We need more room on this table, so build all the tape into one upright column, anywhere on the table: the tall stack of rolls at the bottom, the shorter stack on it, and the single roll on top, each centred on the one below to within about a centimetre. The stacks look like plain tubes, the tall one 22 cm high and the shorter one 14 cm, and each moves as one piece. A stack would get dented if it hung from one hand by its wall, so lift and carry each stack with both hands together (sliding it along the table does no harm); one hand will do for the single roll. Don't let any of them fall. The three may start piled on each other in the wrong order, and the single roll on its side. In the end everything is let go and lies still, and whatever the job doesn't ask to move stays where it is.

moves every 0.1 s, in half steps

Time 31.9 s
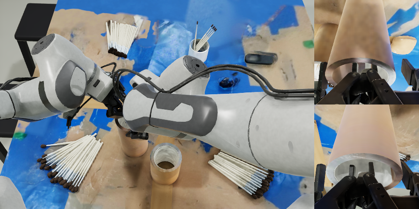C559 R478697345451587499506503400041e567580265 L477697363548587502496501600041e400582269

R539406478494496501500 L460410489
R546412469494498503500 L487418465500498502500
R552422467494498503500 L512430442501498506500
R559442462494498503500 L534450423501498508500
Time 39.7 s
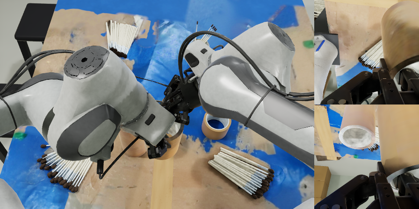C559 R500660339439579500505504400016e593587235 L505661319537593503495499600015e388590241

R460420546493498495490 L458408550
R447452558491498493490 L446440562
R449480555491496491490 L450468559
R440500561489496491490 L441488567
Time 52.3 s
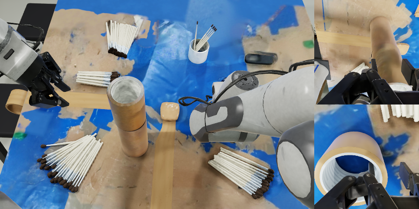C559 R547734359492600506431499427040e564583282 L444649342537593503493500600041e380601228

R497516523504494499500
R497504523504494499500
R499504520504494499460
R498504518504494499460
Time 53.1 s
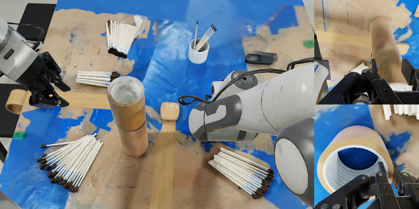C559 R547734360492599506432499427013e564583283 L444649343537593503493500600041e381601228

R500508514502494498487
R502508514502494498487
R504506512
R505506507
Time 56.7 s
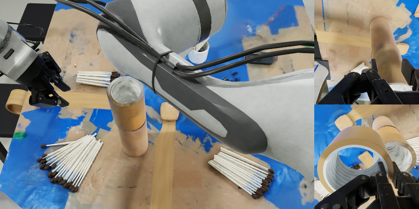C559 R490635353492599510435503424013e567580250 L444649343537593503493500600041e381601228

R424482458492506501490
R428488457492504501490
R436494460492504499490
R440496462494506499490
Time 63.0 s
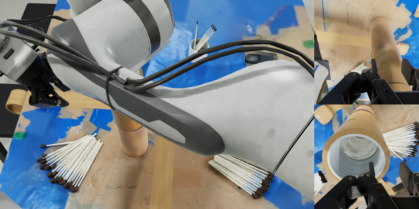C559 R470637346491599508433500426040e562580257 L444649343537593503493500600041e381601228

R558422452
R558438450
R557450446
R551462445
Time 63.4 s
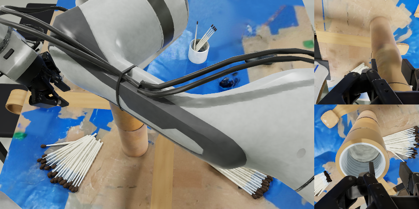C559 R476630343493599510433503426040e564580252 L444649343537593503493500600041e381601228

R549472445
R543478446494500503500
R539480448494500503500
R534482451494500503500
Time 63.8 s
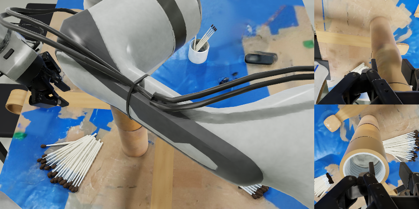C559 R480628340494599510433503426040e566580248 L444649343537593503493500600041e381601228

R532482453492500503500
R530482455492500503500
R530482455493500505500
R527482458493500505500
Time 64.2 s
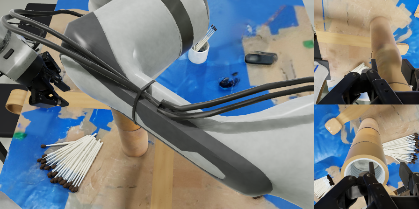C559 R483627338494599510433504426040e568581246 L444649343537593503493500600041e381601228

R523484461493500505500
R519486463493500505500
R515486466493500505500
R513486466493500505500
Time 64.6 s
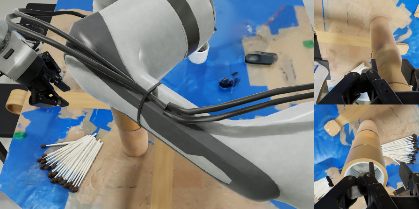C559 R484627336493599509433502426040e569581244 L444649343537593503493500600041e381601228

R512486472
R507490481
R502496488
R499502496
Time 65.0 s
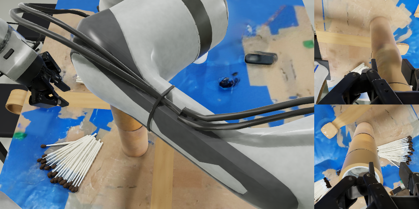C559 R485625333492599507433500426040e570581242 L444649343537593503493500600041e381601228

R498504500
R497504505
R497502505
R497500505
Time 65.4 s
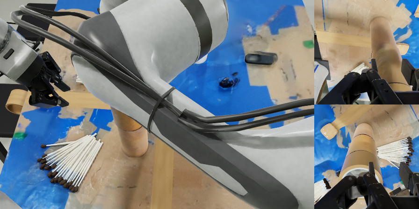C559 R486625333492599507433500426040e570581241 L444649343537593503493500600041e381601228

R495500505
R495500505
R495500505
R495500505
R497498505
R497496505
R497496505
R497496505
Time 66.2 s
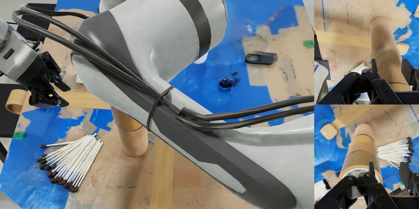C559 R485626333492599507433499426040e570581242 L444649343537593503493500600041e381601228

R496496503
R496498503
hold
hold
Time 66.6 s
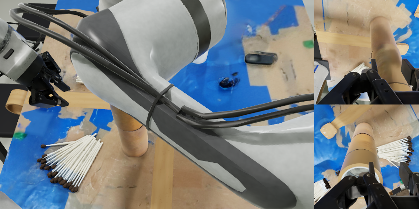C559 R485625333492599507433499426040e570581242 L444649343537593503493500600041e381601228

hold
hold
hold
hold
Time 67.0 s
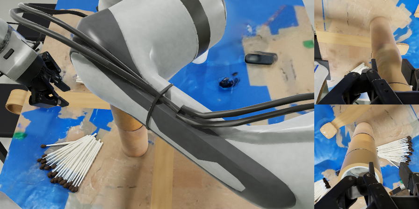C559 R485625333492599507433499426040e570581242 L444649343537593503493500600041e381601228

hold
hold
hold
hold
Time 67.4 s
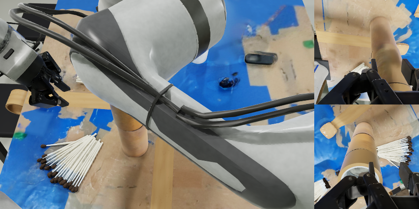C559 R485625333491599507433499426040e570581242 L444649343537593503493500600041e381601228

hold
hold
hold
hold
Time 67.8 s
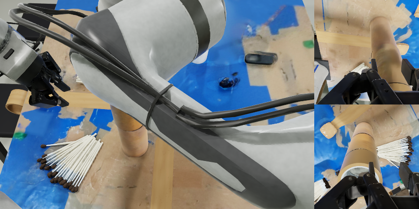C559 R485625333492599507433499426040e570581242 L444649343537593503493500600041e381601228

done
